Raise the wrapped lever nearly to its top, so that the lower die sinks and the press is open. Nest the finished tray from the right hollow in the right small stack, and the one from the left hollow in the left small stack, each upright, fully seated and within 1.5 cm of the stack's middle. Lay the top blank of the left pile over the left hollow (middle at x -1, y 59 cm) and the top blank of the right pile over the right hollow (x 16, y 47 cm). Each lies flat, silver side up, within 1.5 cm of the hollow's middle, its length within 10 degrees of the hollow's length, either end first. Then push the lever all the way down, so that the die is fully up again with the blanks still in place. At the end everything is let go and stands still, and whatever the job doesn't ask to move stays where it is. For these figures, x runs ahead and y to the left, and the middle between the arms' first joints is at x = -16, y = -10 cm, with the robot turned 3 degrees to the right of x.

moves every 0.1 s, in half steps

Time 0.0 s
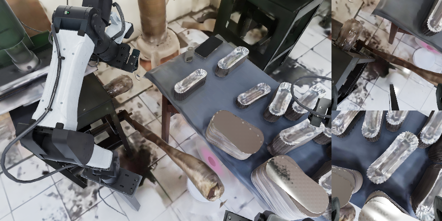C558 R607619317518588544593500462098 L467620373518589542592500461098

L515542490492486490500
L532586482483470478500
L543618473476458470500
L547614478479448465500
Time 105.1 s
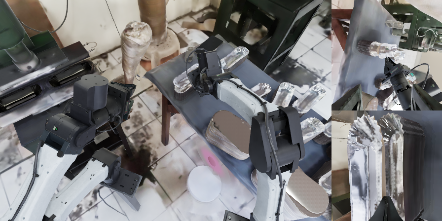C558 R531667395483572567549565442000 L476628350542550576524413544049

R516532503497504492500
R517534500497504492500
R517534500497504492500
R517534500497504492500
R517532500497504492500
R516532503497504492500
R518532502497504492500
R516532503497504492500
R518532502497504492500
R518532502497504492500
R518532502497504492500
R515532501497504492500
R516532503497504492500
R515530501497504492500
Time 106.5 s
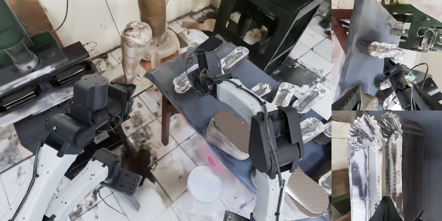C558 R531668395483573567549565442000 L476628350542550576524413544049

R515526501497504492500
R516524503498504494500
R515524501498504494500
R515524501498504494500
R515524501498504494500
R515524501497504492500
R515524501498504494500
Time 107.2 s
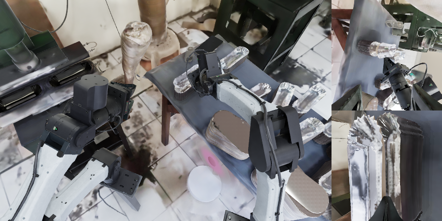C558 R531668395483573566549565442000 L476628350542550576524413544049

R513522501498504494500
R513516501500504494500
R511514502500502494500
R511514502500502494500
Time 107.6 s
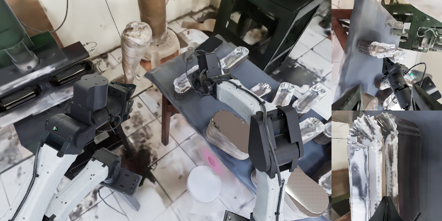C558 R531669395483573566549564441000 L476628350542550576524413544049

R511514502500502494500
R511514502500504494500
R513514501500504494500
R513514501498504494500
R511514502498504494500
R511514500498504494500
R511514500498504494500
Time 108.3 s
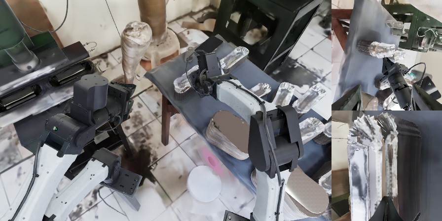C558 R531669395484573566550564442000 L476628350542550576524413544049

R511512500500504496500
R511512500500504496500
R511518500500504496500
R511520502
R511516502500504496528
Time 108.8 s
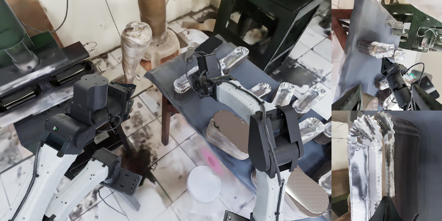C558 R531670395484573566550564442000 L476628350542550576524413544049

R511514502500504496528
R511512502499504496519
R511514502498504494500
R511514502498504494500
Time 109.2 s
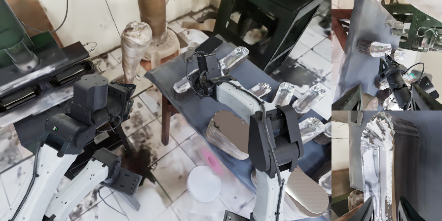C558 R531671395484573566550564442028 L476628350542550576524413544049

R511514502498504494500
R511512502498504494500
R511510502
R509508501
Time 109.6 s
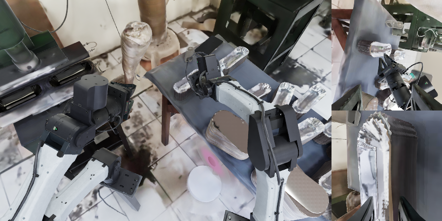C558 R532672395484574566550563441028 L476628350542550576524413544049

R509504501
R509472501
R509440501
R512408485
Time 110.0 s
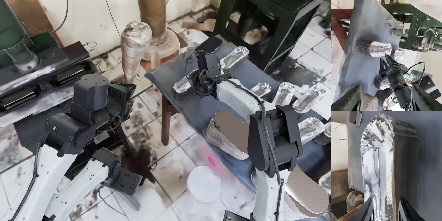C558 R532670395485574565550563440028 L476628350542550576524413544049

R517388466
R532386418
R540376389
R557380370503500490507 L546490519504508500500
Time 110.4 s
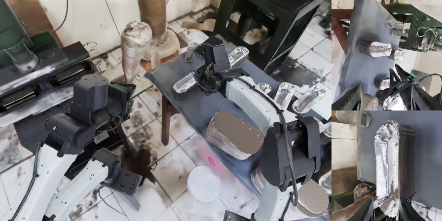C558 R535653385485574566550563441029 L477628350543549576524413543049

R569396368500500483507 L591478539509518501500
R583420373495498474513 L631474550513522500500
R592436374490498467510 L636468556516514496500
R596448368486496462515 L637458541520510490500
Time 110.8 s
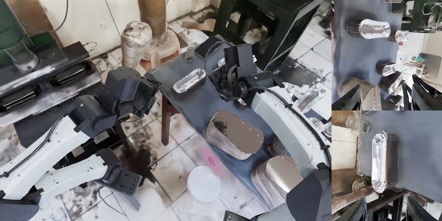C558 R546638367491574567556559442045 L498630354554552567536414538049

R595452360484494461510 L639452525522510485500
R592458351483492459514 L643450505523510483500
R591464347481492460510 L642454492520508480500
R584476341479492461515 L638462475518508479500
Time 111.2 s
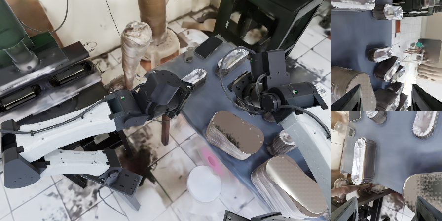C558 R559628348501577564567547442063 L523631351562548562540412527049

R583484339479492461510 L632466464517506477500
R578494335477490461514 L624468448514506475500
R576498331475490462510 L622474438513506476500
R569504329473490463515 L613482426511506477500
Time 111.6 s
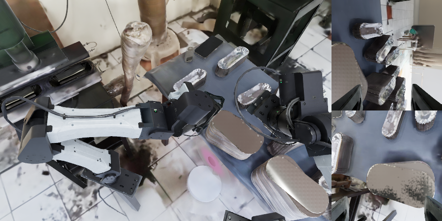C558 R569624328509579561574535443079 L541632341570542558538409519049

R567512328472490464510 L606486418509506478500
R562520328472490464514 L594492408508506476505
R560524327470490464510 L587494402506504476505
R543524373474492471505 L576500395504504475500
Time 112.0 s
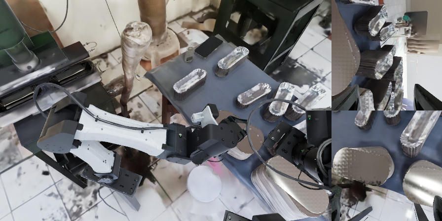C558 R577623304519581556581519445097 L557636323578535552534407512054

R527520422478496480500 L569504391502504476500
R514520463483498487500 L556508386500504477500
R510516481486498492500 L547510380500504477500
R510510486492500495500 L542514376498506477500
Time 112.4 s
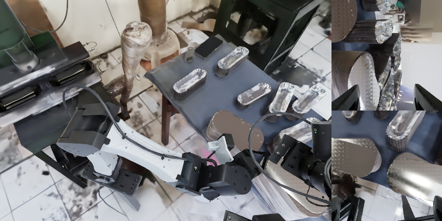C558 R580624296523583551583511446098 L567643298586528544528404507054

R508508486494500496500 L538518377499506479500
R504508488495500498500 L527504424498500484500
R503508486 L517490470497494486500
R504508488 L508478505496490489500
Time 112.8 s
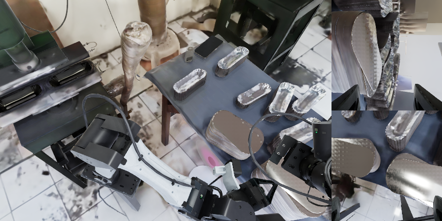C558 R581624296523583551584510446098 L570646283589524539523403506054

R504508488 L507482514497490492500
R501508487 L507488512499492496500
R501508487 L508490510499494496500
R501508487 L508490510499494498500
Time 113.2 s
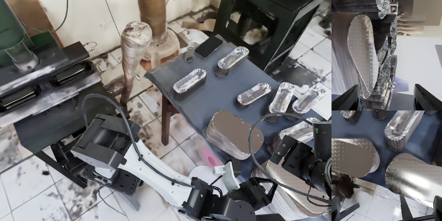C558 R581624296524583551583509446098 L570645284589522540521403507054

R502508489 L508492510499494498500
R502508489 L508492510499494498500
R501508487 L506494511
R501508487 L506494511
R502508489 L506494511
R500508489 L506496511
R500508489 L506494511
R500508487 L506496511
R502508489 L506496511
R504508488 L506494511
R502508489 L506494511
R500508489 L506494511
R501508487 L506494511
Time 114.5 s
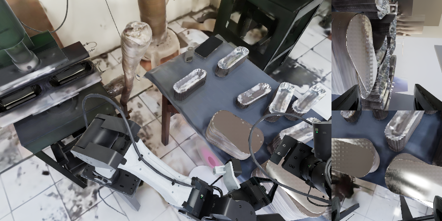C558 R581624295524583551584509446098 L570645284589522540520402508054

R502508489 L506494511
R502508489 L505498509
R502508489 L502504506
R500508489 L501510504
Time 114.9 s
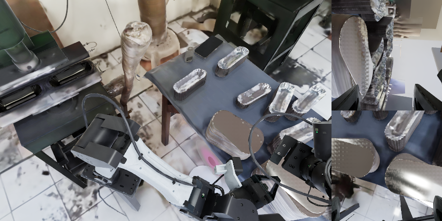C558 R581624295524583551584509446098 L571643285589521541518402509054

R500508489 L501510502
R500508487 L501510502
R502508489 L507536508504498500500
R502508489 L514560514507498495500
R502508489 L517584522508498493495
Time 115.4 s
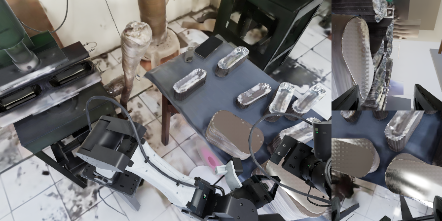C558 R581624295524583551584509446098 L572648286588519543517402509053

R502508489 L515592524510498492495
R502508489 L521564522507500489495
R500508489 L528538519505502485500
R500508489 L531514514502504489500
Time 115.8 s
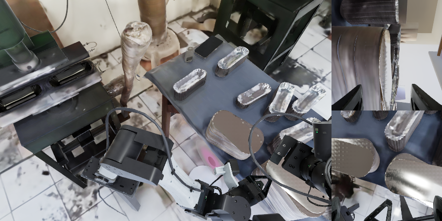C558 R581624295524583551584509446098 L576660291587515546514401506048

R500508489 L529506510504506492500
R502508489 L532498505502506495500
R502508489 L533496503503506497500
R502508489 L523502500503506501500
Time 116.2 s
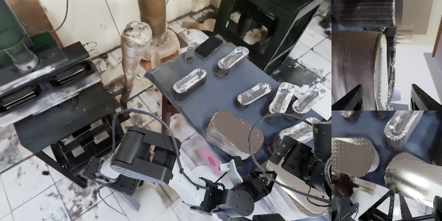C558 R581624295524583550584509446098 L580660293588512547511401506048

R500506489 L513508495503508503500
R500506489 L505512492503508503500
R503504490 L505512492504506505500
R503504490 L504514492504506505500
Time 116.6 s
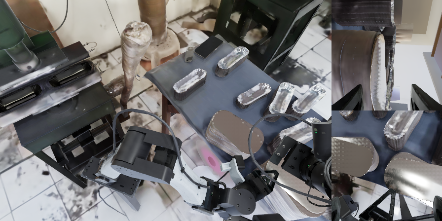C558 R581625295524583550584509446098 L581659294588512546510401507048

R503504490 L504514492504506505500
R501504491 L504514492504506505500
R501504491 L504514492504506505500
R501504491 L504514492504506505500
R501504491 L502512495503504503500
R501504491 L500506496
R501504491
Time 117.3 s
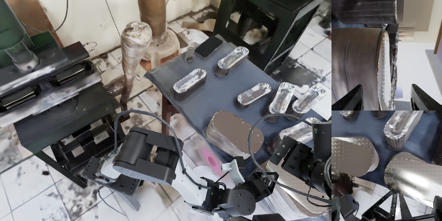C558 R581625295524583550584509446098 L581661293588513545512401505048

R501504491
R501504491
R501504491
R502502493
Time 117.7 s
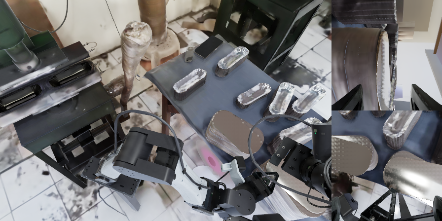C558 R581625294524584549584508446098 L581660293589513545512401505048

R502500495
hold
hold
hold
L503502501501502502488
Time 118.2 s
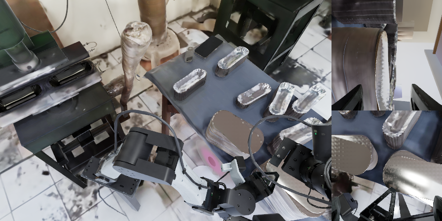C558 R581625294524584549584508446098 L581660293589512545511401505045

L505502502501502502488
L505502502501500502477
L504502505500500500483
L504502505500498500492
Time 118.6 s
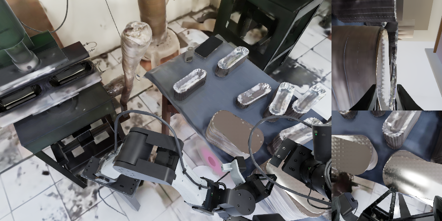C558 R581625294524584549584508446098 L581661292589513544512401504020

L504500505
L502498506
L502496506
L502496506500498500489
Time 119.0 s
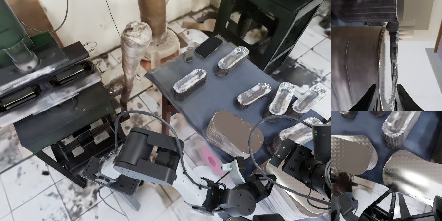C558 R581625294524584549584508446098 L582661292589513544512401504020

L502496506500498500489
L502496506500498500494
L502496506
L502496506
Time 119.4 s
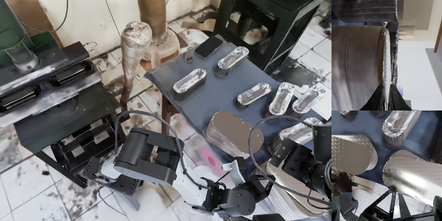C558 R581625294524584549584508446098 L582661292589513544512401504008

L502496506
L502496506500498500492
L501498504500500500492
hold
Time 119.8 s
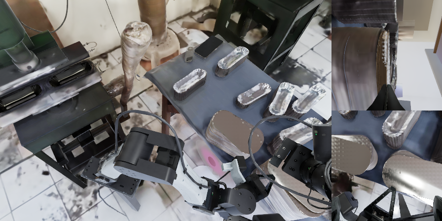C558 R581625294524584549583508446098 L582661293589513544512401505000

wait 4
L500490500
L500480500
L499462498
L499444498
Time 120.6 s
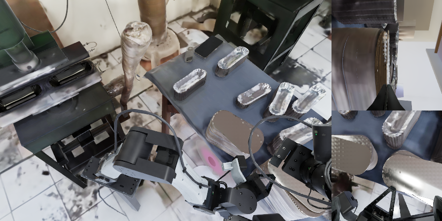C558 R581625294524584549583508446098 L582660293589513544513401504000

L499428498
L499418498
L499438498
L498464501
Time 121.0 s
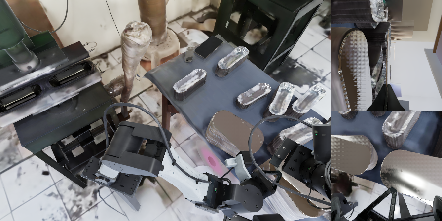C558 R581625294524584549583508446098 L582650293589513544512401504000

L497484499
L497490499
L497486499
L497484499
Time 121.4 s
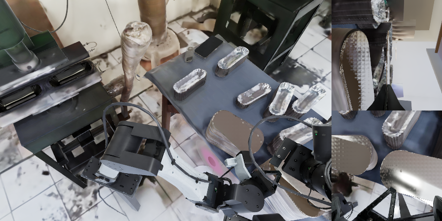C558 R581625294524584549583508446098 L582651293589514544514401504000

L497482499
L499482498
L497482499
L499482498
L499482498
L499482498
L499482498
L499482498
L499482498
L499482498
L499484498
L499490498
hold
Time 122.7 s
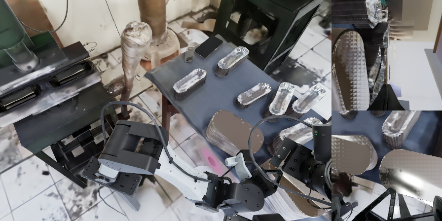C558 R581625294524584549583508446098 L582649293589513544512401504000

hold
hold
L485486546501498502500
L471470594500494506500
L456458636501492508500
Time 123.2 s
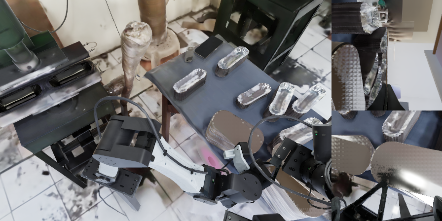C558 R581625294524584549583508446098 L580644302588513546512401505000

L450458647502492510500
L442478632504496516500
L439498617503500520500
L427506608502502523500
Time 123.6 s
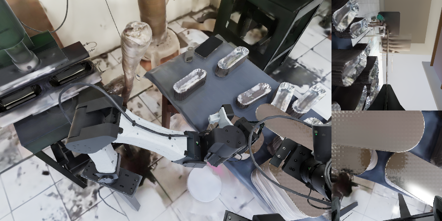C558 R581625294524584549583508446098 L570633327584513553512401506000

L417506605499502522500
L404508599497502520500
L399510591497502520500
L390522577495502521500
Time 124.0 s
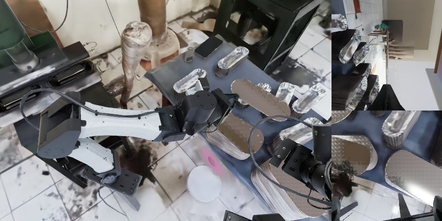C558 R581625294524584549583508446098 L553627347580516558515401507000

L384528568495502521500
R494512517493488486500 L375536555492502520500
R490526536485474471500 L372540545492502518500
R485538550477464461493 L367548526489502517500
